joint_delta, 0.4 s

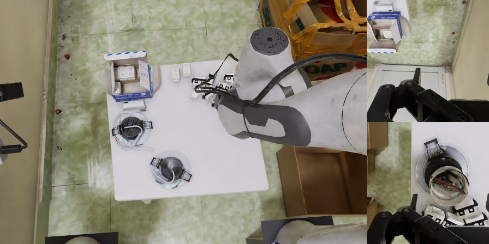R joints 4 -3 15 -154 0 151 13, 387 -164 88, 0 0 -100, -9 100 0, 88. L joints 3 -64 8 -161 3 126 5, 345 356 384, 48 0 -88, -1 100 -1, 88. Camera 72 19 952, 31 -2 -95, -7 -100 0

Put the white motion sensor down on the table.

R496574498508452561539500
